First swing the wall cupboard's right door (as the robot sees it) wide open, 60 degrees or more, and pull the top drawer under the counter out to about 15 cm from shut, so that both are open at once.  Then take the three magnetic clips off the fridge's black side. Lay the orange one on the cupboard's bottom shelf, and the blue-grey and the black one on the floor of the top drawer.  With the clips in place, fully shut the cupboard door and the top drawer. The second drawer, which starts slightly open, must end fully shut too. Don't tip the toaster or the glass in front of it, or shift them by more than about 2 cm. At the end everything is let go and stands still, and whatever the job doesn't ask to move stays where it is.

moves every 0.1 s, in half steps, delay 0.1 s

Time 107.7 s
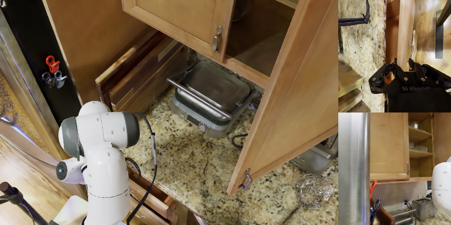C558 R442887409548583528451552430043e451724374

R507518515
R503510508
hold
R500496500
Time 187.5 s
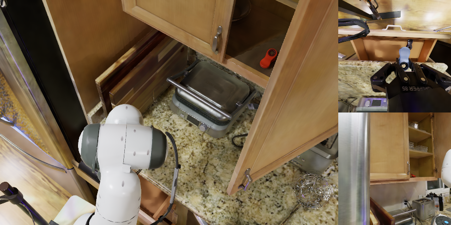C558 R440865411511598515419500559032e470707355

R494608515
R494604518
R496610521
R497614522
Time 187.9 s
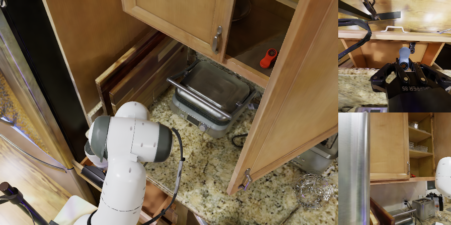C558 R440878410509599514419499559032e473716366

R500598523
R499598521
R501594520
R503590520
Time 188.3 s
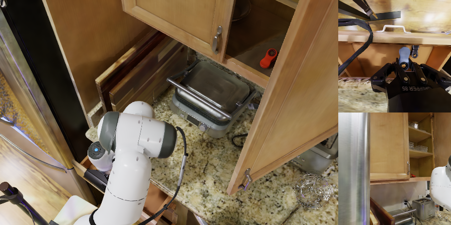C558 R440889411509599513419499559032e476727374

R502572519
R502564516
R502558516
R504554515
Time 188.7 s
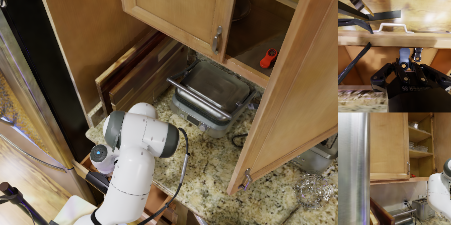C558 R440898412508599513420499559032e478734378

R506550513
R504546512
R506544511
R506542511
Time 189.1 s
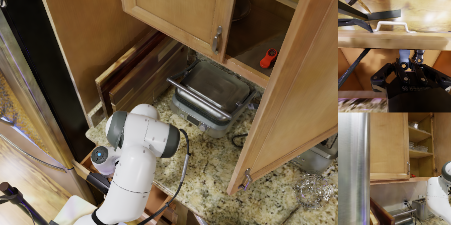C558 R440902412508599513420499559032e479739380

R506542511
R506538511
R505534509
R506528508
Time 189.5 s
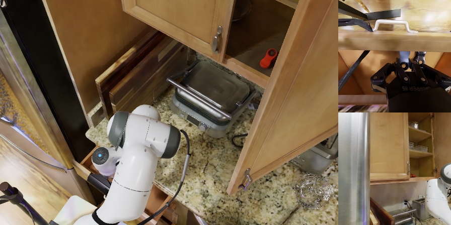C558 R440905413508599513420499559032e479741382

R506524508
R506520508
R506520508
R506520508
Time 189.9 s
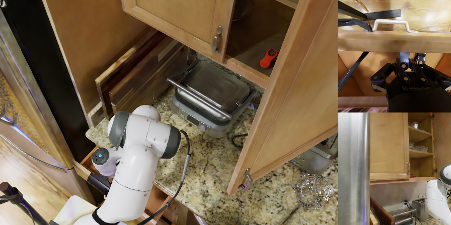C558 R440905413508599513420499560032e480742382

R505518506
R501514504
R501508502
hold
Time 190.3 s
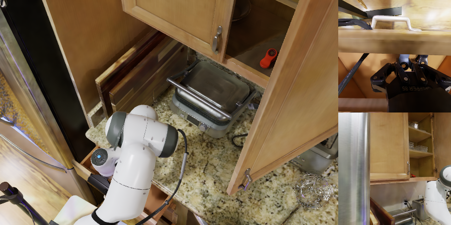C558 R441908414511598514420500559032e478744383

hold
R503496500
R502496499
R500496500
R499496498
R499496498
R499496498
R500496497
R500496497
R500496497500500500517
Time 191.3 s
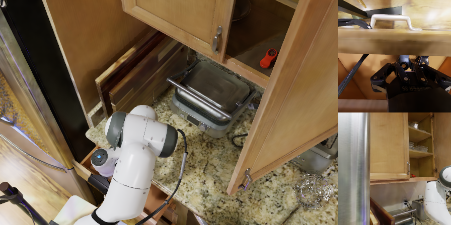C558 R441908414511598514420501560033e477744384

R499496498500500500517
R499496498500500500517
R499496498500500500510
R500496497
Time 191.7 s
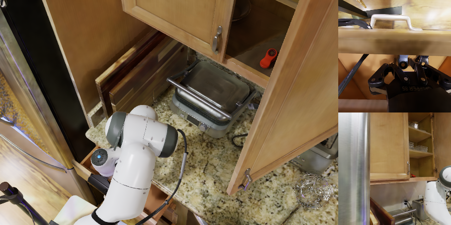C558 R441908414511598514420500560049e477744384

R500496497
R500496497
R502496499
R502496499
R503496500
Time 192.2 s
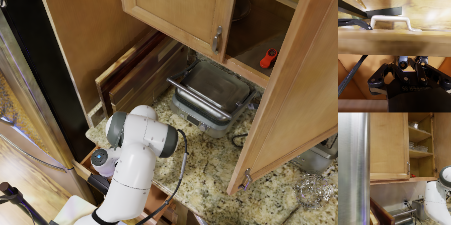C558 R441908414511598514420500560049e478744383

R503496500
hold
R500452497
R499408496
R498366494
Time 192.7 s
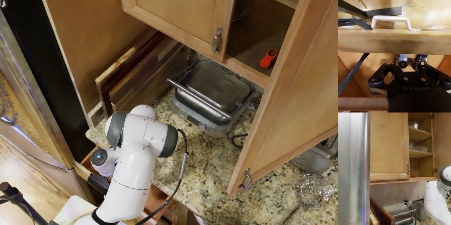C558 R441907414511598514420500559049e478743383

R498336491
R497324490
R496322485
R466346483498498501491
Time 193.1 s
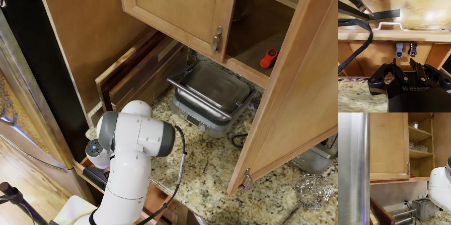C558 R439886414510599514420500560049e474725373

R438370483497498502491
R416422485495498504481
R406466488494496505487
R407498492492498503490
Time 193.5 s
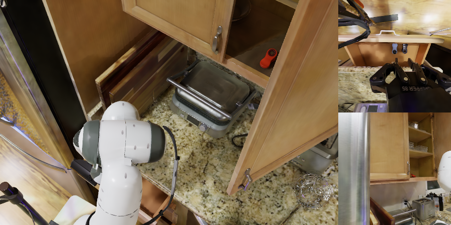C558 R430868412509599513420500560032e468710360

R430512499492498503500
R424520504491500505486
R412526511491500507486
R400530516491500507490
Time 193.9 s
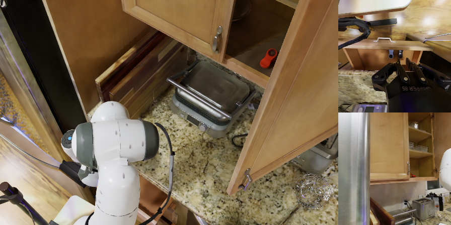C558 R420867409509599511420501559019e464710360

R410530518492500506500
R414530517492502506487
R424528517492504506486
R431524516492504506489
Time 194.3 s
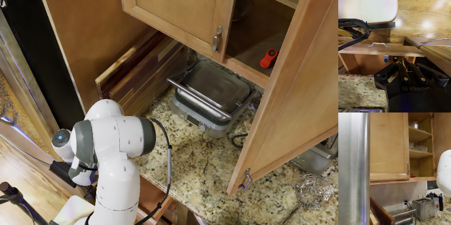C558 R410869408507599508418501558006e462713364

R437522517494504505500
R443520515494504505500
R448520516494506505500
R453518515495506504500
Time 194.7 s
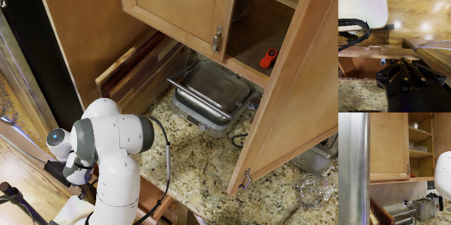C558 R404870408505600507418501558000e461716367

R456518515495506504500
R457518514495504504500
R456518512495504504500
R462516513495504504500
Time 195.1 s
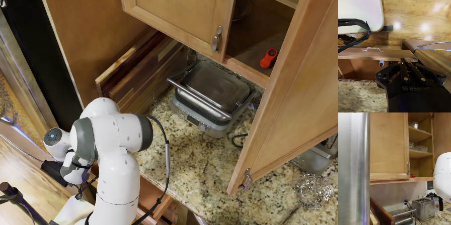C558 R401871409505600506419500558000e460717369

R467516513495506504500
R472514512497506502500
R474514513497506502500
R476512514497504502500
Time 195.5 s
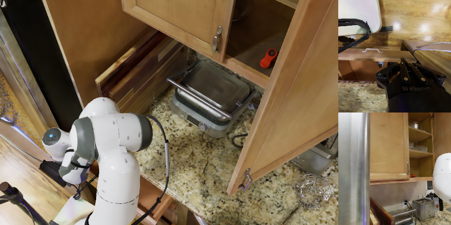C558 R399871409504600506419500558000e460718369

R476512514
R479512512
R485510507
R492508503
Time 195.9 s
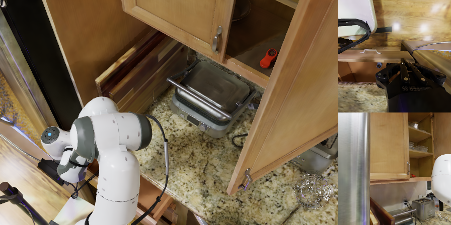C558 R397872410503600505420500559000e459719371

hold
R504500502
R506496501
R507496499
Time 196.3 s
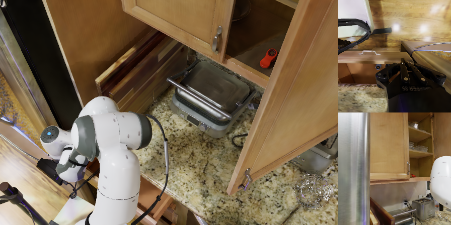C558 R396874410503600504420500560000e459721372

R506496501
R506496501
R504496499
R504496499
R504494499
R504494499
R503524500
R500554500
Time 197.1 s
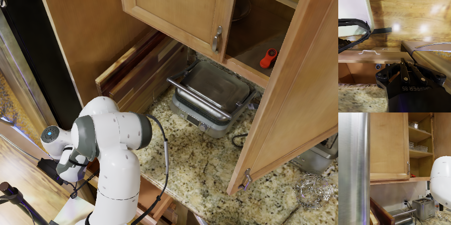C558 R396874410503600504420500559000e459721372

R496584501
R483604504
R483602514
R489594524499504506500
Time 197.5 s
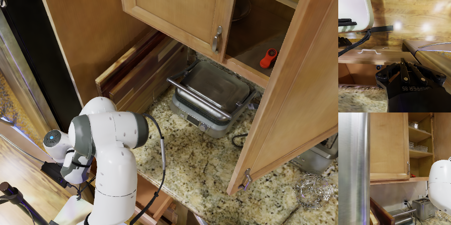C558 R399881410506600504419502558000e457725376

R503568539501502504500
R514546550504500502500
R522532557517490492500
R534522565526480482500
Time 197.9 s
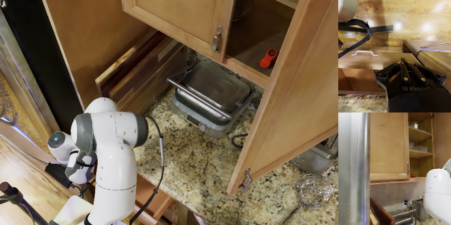C558 R400889413506600504419503559000e455732380

R541518570534474473500
R543514570538474467500
R546514571538472464500
R547516572540472463500
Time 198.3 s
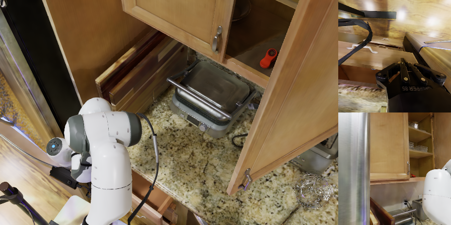C558 R405892419516597518412506547000e450733381

R551528574535474464500
R553544576532476467500
R555562576528478468500
R554578574523480468500
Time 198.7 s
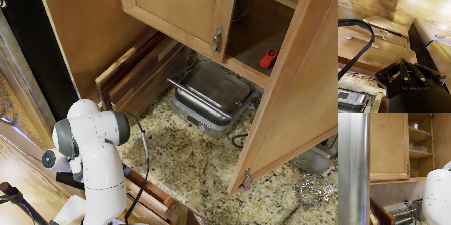C558 R412893427529588536408516536000e442735380

R549586568520482474500
R541584562517484476500
R531578552516486482500
R520562538511490488500
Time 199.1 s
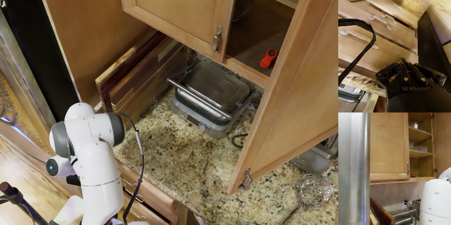C558 R419901435538580547408527529000e438742383

R513554533511492491500
R511548530509492493500
R511544527509492493500
R511542527508492494500
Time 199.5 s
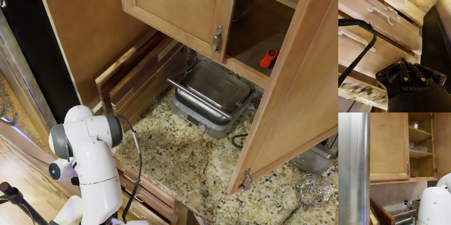C558 R422905438541576550409532527000e436748385

R512542524508492494500
R512542524508492494500
R513542523508492494500
R512542521506494495500
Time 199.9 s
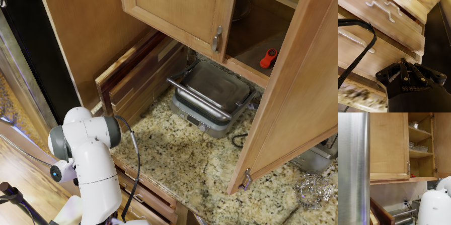C558 R423907441543573554410535525000e434751385

R509538518506494498500
R507534515504496499500
R504530512
R503528510
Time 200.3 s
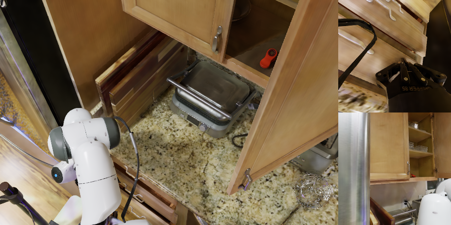C558 R424909442543571555410536524000e433753386

R503526510
R502526509
R503524508
R503518508
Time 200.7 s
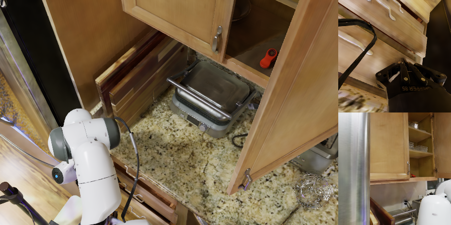C558 R424910442543571556410537523000e433754386

R503512508
R503506508
R505502506
R505500506
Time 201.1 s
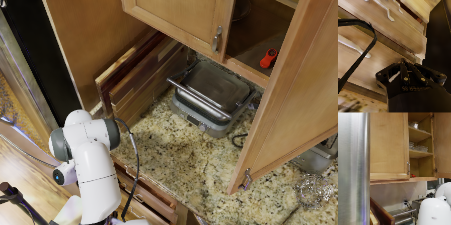C558 R424912442543571556410536523000e433756386

R505498506
R505498506
R505498506
R505498506
R505498506
R505498506
R505498506
R505498506
R486502483
R469508461
R450514437
R441540427494500505500
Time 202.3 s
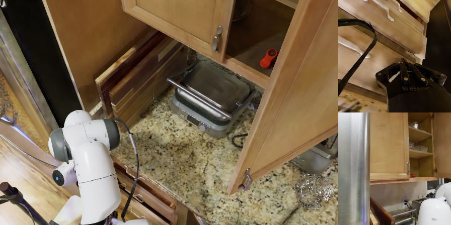C558 R424913442543570557410536524000e433757386

R442562421489500509500
R460554437488502507500
R478566459485502510500
R484576474482502512500
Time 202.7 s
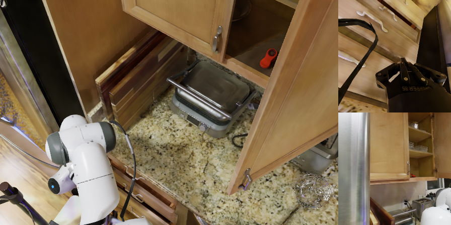C558 R418919435541572556409535522000e429762386

R491574489480502513500
R500570500480500513500
R507550509483498511500
R508530517486498508500
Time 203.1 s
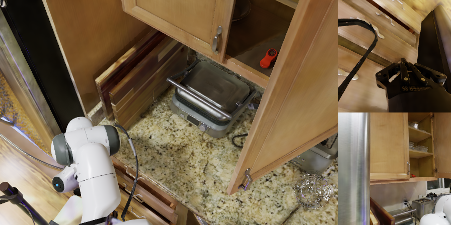C558 R419927435539576552408532522000e431768388

R511514520491498505500
R512506524492496503500
R509504521494496502500
R503504510494496502500
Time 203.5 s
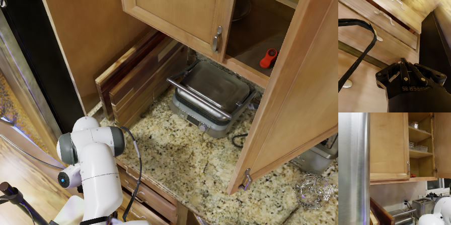C558 R422931439538578550407531522000e435771389

R499502506494496502500
R497502502492496503500
R497502502492496503500
R499502506492496503500
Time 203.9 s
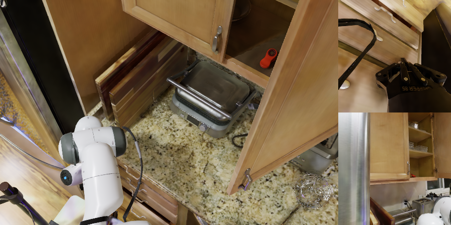C558 R424931442538578550407531522000e436772389

R502502509492498503500
R502502509494498502500
R502500509494498502500
R502500509
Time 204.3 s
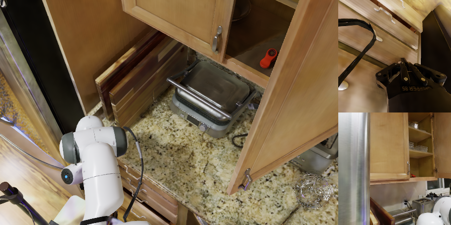C558 R424931442537579549407530521000e437772389

R502500509
R503498508
R503498508
R503498508
R503498508
R503498508
R503498508
R503498508
R503498508
R503498508
R486488486
R469480461
R454470439
R446432423491500505500
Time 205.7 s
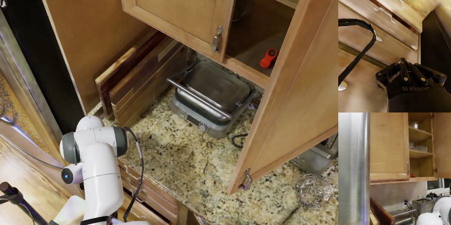C558 R423931442536579549407530521000e437771389

R445396408486502508500
R460356414484506512500
R479370429486506511500
R492358432483508514500
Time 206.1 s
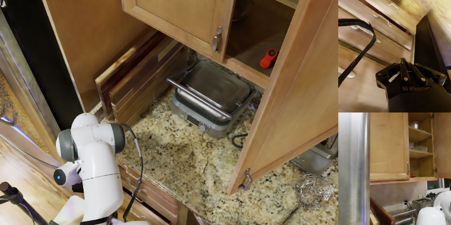C558 R416923436533581548406527520000e436763388

R501352428477510516500
R503340421474510518500
R501370428478506515500
R507362428478504515500
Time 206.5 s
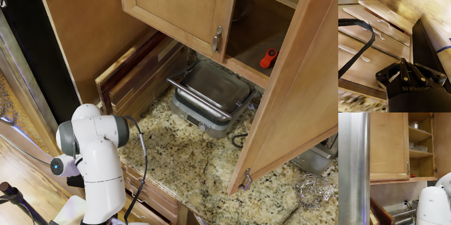C558 R415906434529586541405521524000e441746385

R509358424477504516500
R513346420474504518500
R512374432480502513500
R520368433480502513500
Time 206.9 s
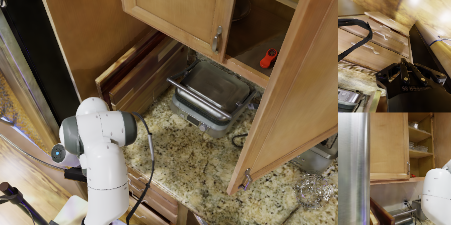C558 R416892431525591534405516526000e448733380

R524364427477502516500
R526350423474504518500
R531336427475504520500
R526372433483500514500
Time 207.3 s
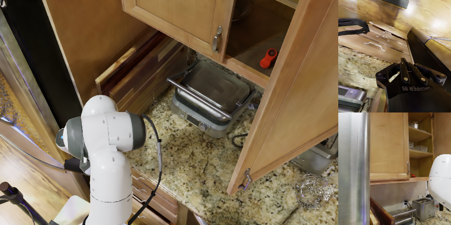C558 R420873427517596522405510529000e456717369

R529374431484500512500
R519416431488498507500
R510446438491496505500
R506470447496496501500
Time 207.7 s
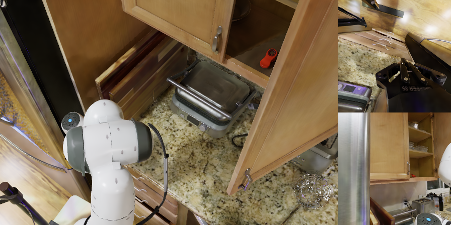C558 R424857425511598515405506531000e460706356

R500488452
R495492455
R494492461
R498492466
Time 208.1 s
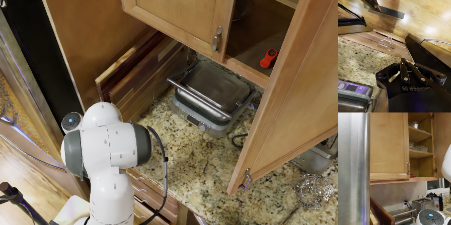C558 R425855423511598514405506530000e460704353

R501492476
R504494486
R502496496
hold
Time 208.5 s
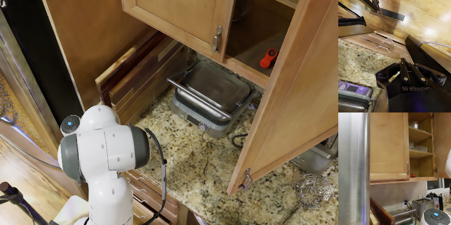C558 R424854418510599514405506529000e459702349

R498502504
R498504504
R497504502
R497504502
R497504502
R497504502
R497504502
R497504502
R521464491501502502500
R544424478503504500500
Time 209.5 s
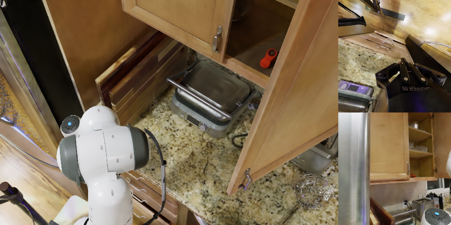C558 R425853418510599514405506529000e458701347

R571386467506506498500
R595358455509506493500
R583384457513504487500e399456297
R587374449513504487500e408474279
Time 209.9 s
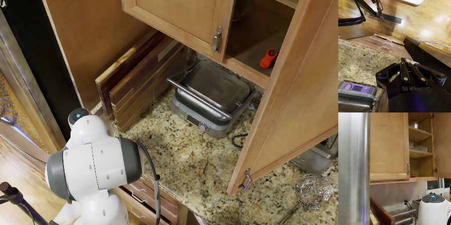C558 R430842417505599512406501533000e454696334

R588366443510504487500
R591354440510506490500
R589346442511506491500
R585344437511506494500
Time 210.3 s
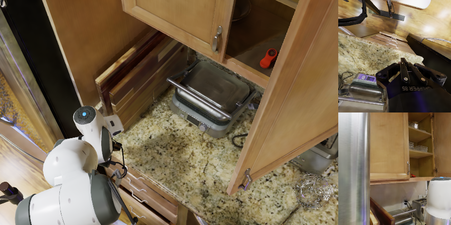C558 R440828413508599515406502535000e445693311

R581348435508508497500
R579350432509508498500
R576354432507508499500
R572360427507506499500e497576349
